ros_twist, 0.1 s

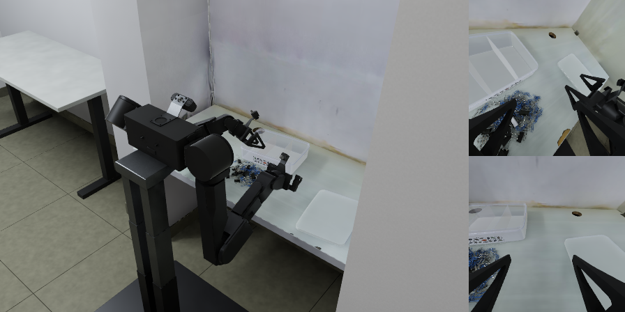R 443 -231 120, 93 0 -36, 0 -100 1, 99. L 457 -59 193, 46 -65 -61, -55 -75 37, 99. Camera -818 -1002 1214, 63 53 -56, 65 -76 0

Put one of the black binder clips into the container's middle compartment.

right_twist: {linear: {x: 0.000, y: 0.000, z: 0.000}, angular: {x: 0.00, y: 0.00, z: 0.00}}
right_gripper: {position: 0.099}
left_twist: {linear: {x: -0.074, y: 0.038, z: -0.121}, angular: {x: 0.77, y: 0.68, z: -0.22}}
left_gripper: {position: 0.100}
